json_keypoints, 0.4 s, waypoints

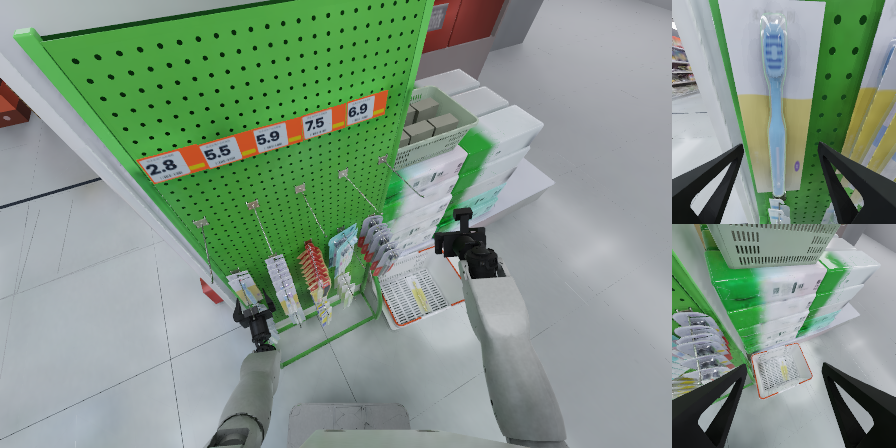R 605 -298 943, 80 -9 -60, 2 -98 18, 89. L 496 359 695, 92 39 1, 39 -92 -2, 89. Base. Camera 161 60 1646, 56 0 -83, 0 -100 0
{"right": {"points": [509.3, -286.9, 1014.9, 603.9, -244.3, 933.5, 605.7, -352.0, 952.6]}, "left": {"points": [384.9, 312.7, 694.1, 516.6, 308.8, 694.0, 474.5, 409.3, 695.7]}, "base": [0.0, 0.0, 0.000]}

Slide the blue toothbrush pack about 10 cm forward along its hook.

{"right": {"points": [509.3, -287.1, 1014.9, 604.0, -244.6, 933.6, 605.7, -352.1, 952.7]}, "left": {"points": [390.9, 314.7, 695.0, 517.0, 324.4, 696.1, 486.0, 398.1, 696.9]}}
